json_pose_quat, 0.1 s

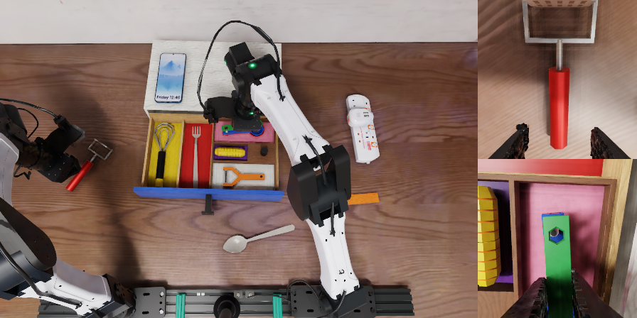R 435 -31 92, 0 18 -98, 100 5 1, 15. L 331 400 84, 15 -10 -98, -56 -83 0, 41. Camera 75 -21 866, 32 -1 -95, -1 -100 1
{"right": {"position": [0.435, -0.031, 0.092], "rotation": [0.062, -0.687, -0.721, -0.067], "gripper": 0.015}, "left": {"position": [0.331, 0.400, 0.084], "rotation": [0.025, 0.952, -0.293, 0.085], "gripper": 0.041}}

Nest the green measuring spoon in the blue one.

{"right": {"position": [0.433, -0.033, 0.085], "rotation": [0.064, -0.691, -0.718, -0.060], "gripper": 0.000}, "left": {"gripper": 0.042}}
